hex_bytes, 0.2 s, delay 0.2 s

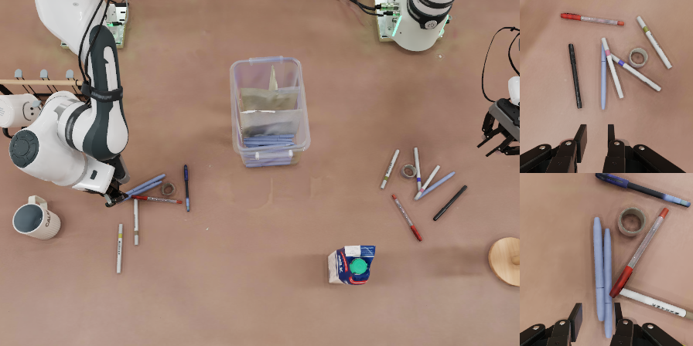R -398 1013 329, 17 98 8, 46 -1 -89, 38. L 556 908 401, -21 97 -14, -55 0 83, 26. Camera 1059, -2 94 35, 100 2 0

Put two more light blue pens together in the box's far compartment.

807802879800800800911800800800800800800B44
